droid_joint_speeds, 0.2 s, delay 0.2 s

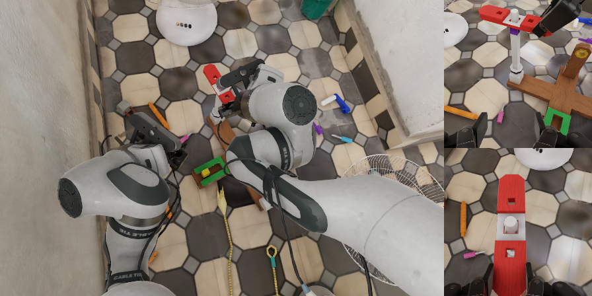R joints 22 7 -8 -127 8 163 -12, 646 -47 268, 48 15 -87, 31 -95 1, 40. L joints 13 -6 -13 -139 -67 145 102, 563 133 271, 45 -51 -73, -75 -66 0, 60. Camera 308 115 1003, 27 -14 -95, -21 -97 8

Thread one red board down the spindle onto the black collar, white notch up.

[-0.01, 0.04, 0.01, -0.02, 0.03, 0.05, -0.02, 0.99, 0.00, 0.00, 0.00, 0.00, 0.00, 0.00, 0.00, 0.33]
